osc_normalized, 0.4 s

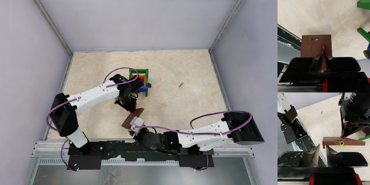R 75 43 137, 53 79 -32, 83 -56 -1, 22. L 187 40 116, 1 0 -100, 82 -58 1, 8. Camera -108 -19 862, 48 3 -88, 0 -100 -3

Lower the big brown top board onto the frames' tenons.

[0.026, -0.022, -0.013, -0.017, 0.003, -0.009, 0.50, 0.000, 0.000, 0.000, 0.000, 0.000, 0.000, 1.00]
